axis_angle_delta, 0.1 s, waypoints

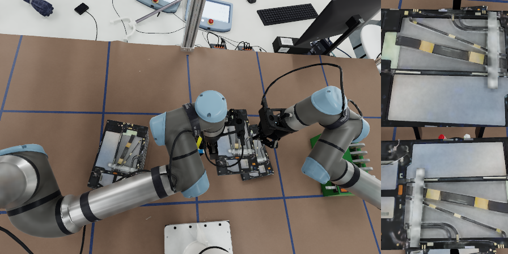R 404 -200 221, -1 25 -97, 100 4 0, 0. L 394 -28 206, 0 -25 -97, -100 -5 1, 88. Camera 149 195 980, 36 -18 -92, -7 -98 17

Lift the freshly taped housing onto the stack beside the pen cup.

right position: -1.1 6.3 4.5; rotation: 0.56 0.12 0.82 1.1
left position: -0.3 5.7 4.7; rotation: -0.94 -0.08 -0.33 0.6
